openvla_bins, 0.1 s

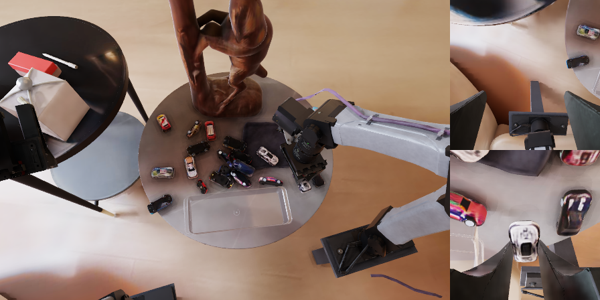R 208 76 725, 0 42 91, 94 -32 14, 27. L -341 28 451, -15 -5 99, 96 -24 13, 87. Camera 738, 0 -43 -90

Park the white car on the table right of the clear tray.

128 131 134 128 128 128 0 128 128 128 128 128 128 255
